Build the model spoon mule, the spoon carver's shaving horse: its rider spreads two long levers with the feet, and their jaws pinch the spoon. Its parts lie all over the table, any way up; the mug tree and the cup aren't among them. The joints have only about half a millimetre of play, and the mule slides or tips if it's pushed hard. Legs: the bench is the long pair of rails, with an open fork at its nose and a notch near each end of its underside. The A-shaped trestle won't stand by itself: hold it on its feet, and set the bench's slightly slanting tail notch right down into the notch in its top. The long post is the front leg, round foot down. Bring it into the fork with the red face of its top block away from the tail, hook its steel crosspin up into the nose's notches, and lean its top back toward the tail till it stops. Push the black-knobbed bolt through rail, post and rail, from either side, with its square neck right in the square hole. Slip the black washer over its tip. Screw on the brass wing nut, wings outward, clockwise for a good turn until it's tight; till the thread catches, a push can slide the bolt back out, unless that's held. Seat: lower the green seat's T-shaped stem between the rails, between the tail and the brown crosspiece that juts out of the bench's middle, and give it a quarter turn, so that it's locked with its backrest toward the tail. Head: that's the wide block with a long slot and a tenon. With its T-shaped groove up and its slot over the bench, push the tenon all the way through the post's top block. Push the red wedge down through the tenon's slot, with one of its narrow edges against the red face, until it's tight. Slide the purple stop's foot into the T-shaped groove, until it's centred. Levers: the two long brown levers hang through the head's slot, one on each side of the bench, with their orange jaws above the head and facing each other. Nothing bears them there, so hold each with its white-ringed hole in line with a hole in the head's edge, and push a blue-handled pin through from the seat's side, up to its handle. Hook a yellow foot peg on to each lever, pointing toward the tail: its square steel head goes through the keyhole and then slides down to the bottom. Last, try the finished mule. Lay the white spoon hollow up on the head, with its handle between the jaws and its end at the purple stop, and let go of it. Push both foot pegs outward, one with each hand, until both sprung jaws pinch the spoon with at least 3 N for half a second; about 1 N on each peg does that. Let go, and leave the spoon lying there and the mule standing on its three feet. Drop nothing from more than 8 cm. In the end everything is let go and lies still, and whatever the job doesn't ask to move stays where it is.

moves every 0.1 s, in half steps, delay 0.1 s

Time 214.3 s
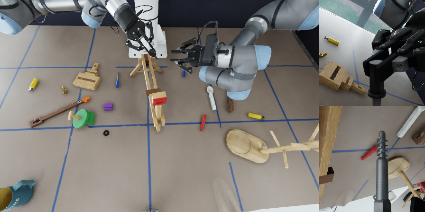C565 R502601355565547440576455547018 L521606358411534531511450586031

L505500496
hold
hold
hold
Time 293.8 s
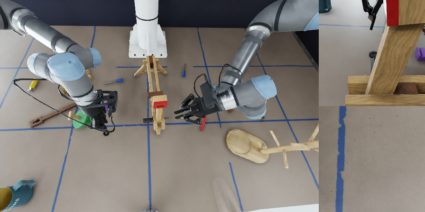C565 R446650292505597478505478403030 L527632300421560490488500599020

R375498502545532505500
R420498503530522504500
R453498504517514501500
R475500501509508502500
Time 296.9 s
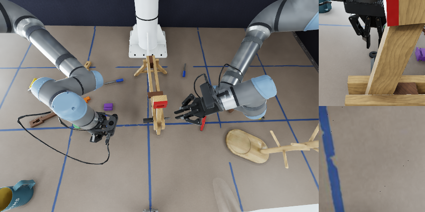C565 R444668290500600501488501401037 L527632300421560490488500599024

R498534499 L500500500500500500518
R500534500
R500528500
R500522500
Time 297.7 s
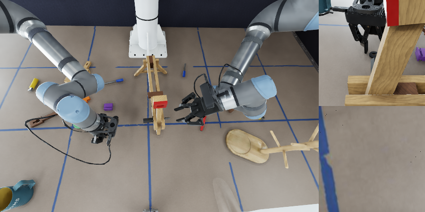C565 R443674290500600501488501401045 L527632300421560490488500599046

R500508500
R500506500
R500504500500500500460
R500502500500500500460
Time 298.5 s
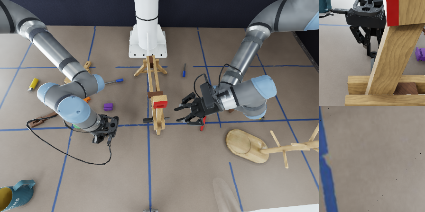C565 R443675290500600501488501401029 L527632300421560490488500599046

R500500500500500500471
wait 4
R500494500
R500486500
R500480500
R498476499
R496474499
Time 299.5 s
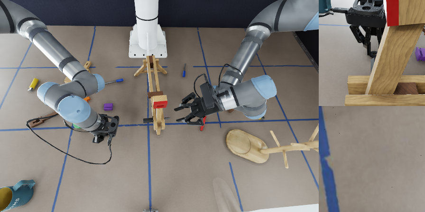C565 R444674291500600501488501401029 L527632300421560490488500599046

R495478497
R495478497
R495480497
R495480497
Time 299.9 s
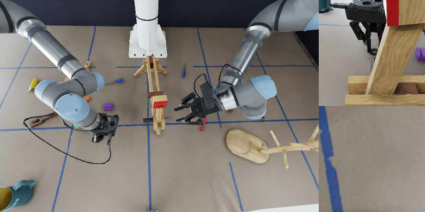C565 R444671291500600501488501401029 L527632300421560490488500599046

R495482497
R495482497
R495486497
R495486497
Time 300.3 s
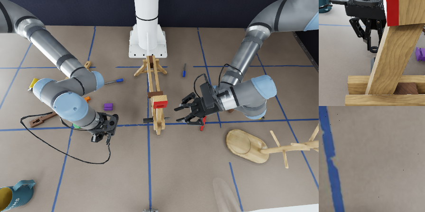C565 R444669291500600501488501401029 L527632300421560490488500599046

R495488497
R495488497
R495488497
R495488497
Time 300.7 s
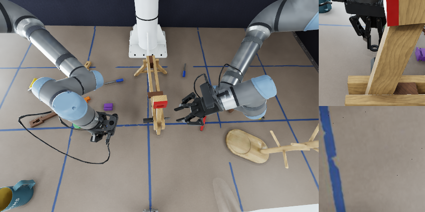C565 R444668291500600501488501401029 L527632300421560490488500599046

R495490497
R495490497
R495490497
R495490497
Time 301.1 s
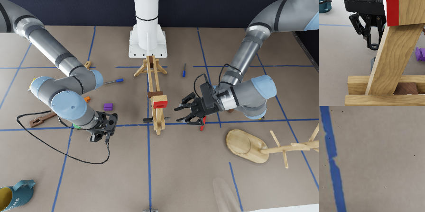C565 R444667291500600501488501401029 L527632300421560490488500599046

R495490497
R495490497
R495490497
R495490497
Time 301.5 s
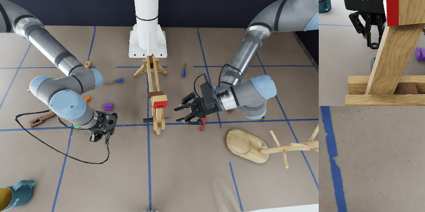C565 R444666290500600501488501401029 L527632300421560490488500599046

R495492497
R495494497
R495496497
R495496497
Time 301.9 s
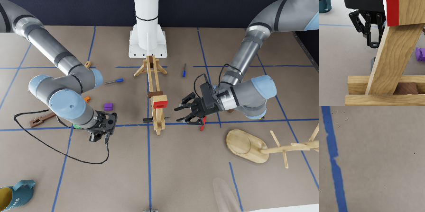C565 R444665290500600501488501401029 L527632300421560490488500599046

R495498497
R498498499
hold
hold
hold
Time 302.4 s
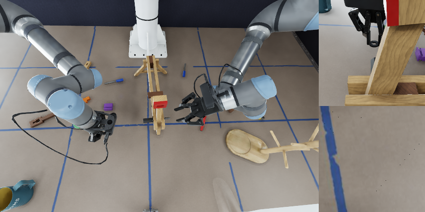C565 R443665290500600501488501401029 L527632300421560490488500599046

hold
R504500501499500498490
R513498500498504492490
R526494503494508487490
R541488504491514478490
R557478510488518468490
R573470520487522458490
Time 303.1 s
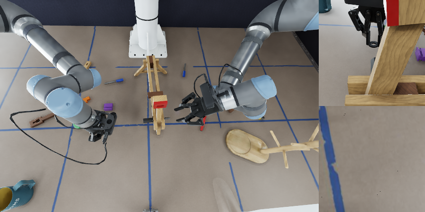C565 R445664290505600498485499401029 L527632300421560490488500599046

R586456531487526450490
R594442541489530441490
R598426554493532435490
R598410569500532429490
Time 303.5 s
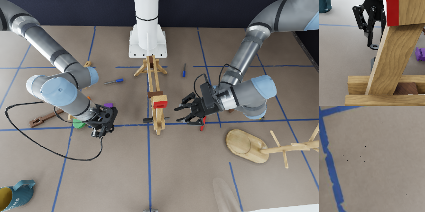C565 R455659292524597491474497403029 L527632300421560490488500599046

R592394585504530424490
R584380600512526421490
R572370614518524420490
R558364625523518422490
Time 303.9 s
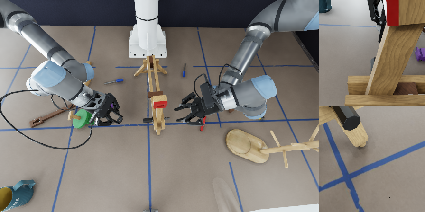C565 R466647301551585486462508408029 L527632300421560490488500599046

R543362631526514426490
R527364634529510429490
R514372630531506435490
R503384622531502443490
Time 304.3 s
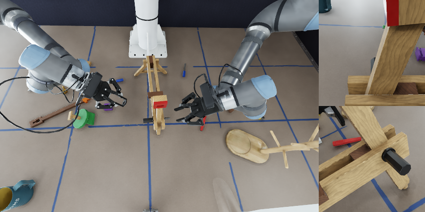C565 R472631316574566489462529412029 L527632300421560490488500599046

R497398607527500452490
R493418590524498462490
R493440567517498472490
R495462545511498482490
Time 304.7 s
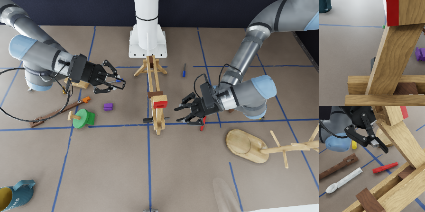C565 R472618329587550495469546417029 L527632300421560490488500599046

R498480528507498489490
R499490517503498495490
R501496510
R502498506
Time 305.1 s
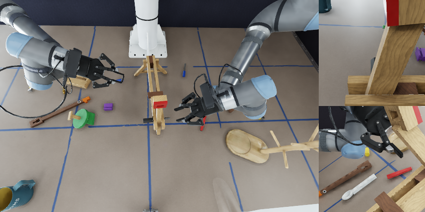C565 R471614333589545497472551418029 L527632300421560490488500599046

R501500504
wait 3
R506494505503500497490
R520476517511498488490
R537452535520496475490
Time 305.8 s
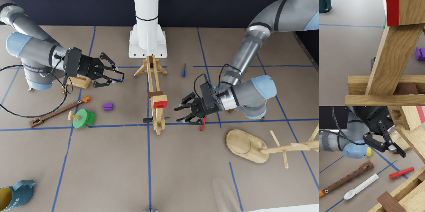C565 R472614334590544498473551418029 L527632300421560490488500599046

R554426555530490462490
R562406574541484450490
R559394587549478446490
R548394592551474447490
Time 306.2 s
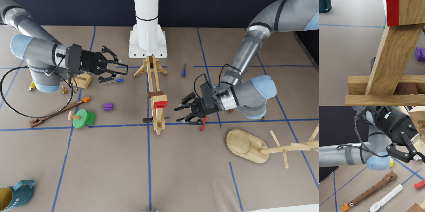C565 R477606340595531505484563424029 L527632300421560490488500599046

R536406587546474453490
R523426570537478464490
R512452547524484476490
R506472527515490487490
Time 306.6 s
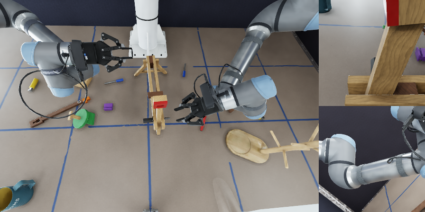C565 R482595350598509519505578437029 L527632300421560490488500599046

R504486513507494494490
R502494506
hold
hold
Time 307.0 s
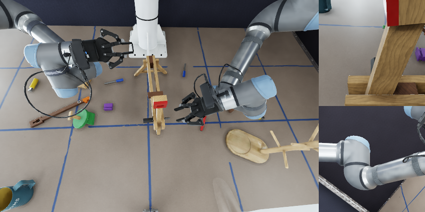C565 R483592353597504523511580441029 L527632300421560490488500599046

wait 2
L492492517491504505500
L475474555472512517500
L460450597454518526500
L461442608448518530500
